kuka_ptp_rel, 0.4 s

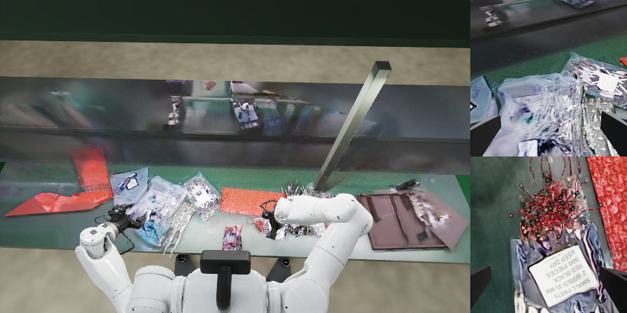R joints 13 -53 -64 -99 75 22 11, 365 -190 64, 6 18 -98, 95 -30 0, 89. L joints 104 -73 -141 -113 15 36 -81, 360 418 241, 76 -29 -58, -37 -93 -2, 90. Camera -86 -34 1387, 54 3 -84, 4 -100 -1

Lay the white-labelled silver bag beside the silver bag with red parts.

R: PTP_REL {A1 0.36, A2 -0.42, A3 -1.89, A4 2.57, A5 -4.31, A6 -2.89, A7 4.70}
R: GRIP(89.8)
